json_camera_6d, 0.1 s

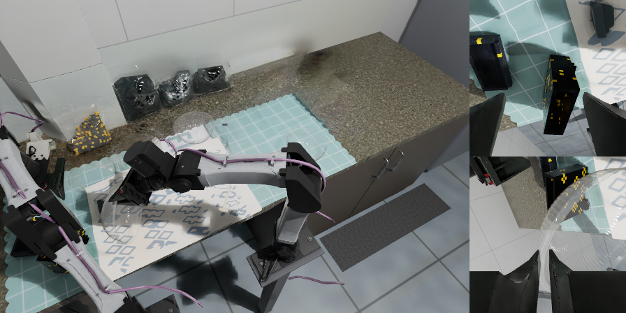R -307 107 746, -81 19 55, 54 59 59, 9. L -544 114 843, 2 46 89, 100 -7 2, 86. Camera 901, 0 -62 -79
{"right": {"position": [-0.307, 0.107, 0.746], "rotation": [0.215, -0.783, 0.584, 0.544, 0.593, 0.594], "gripper": 0.009}, "left": {"position": [-0.544, 0.114, 0.843], "rotation": [-0.072, -0.885, 0.459, 0.997, -0.072, 0.017], "gripper": 0.086}}

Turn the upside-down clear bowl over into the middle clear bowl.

{"right": {"position": [-0.302, 0.103, 0.734], "rotation": [0.207, -0.771, 0.602, 0.523, 0.607, 0.598], "gripper": 0.000}, "left": {"position": [-0.549, 0.095, 0.821], "rotation": [-0.185, -0.913, 0.364, 0.982, -0.160, 0.098], "gripper": 0.087}}
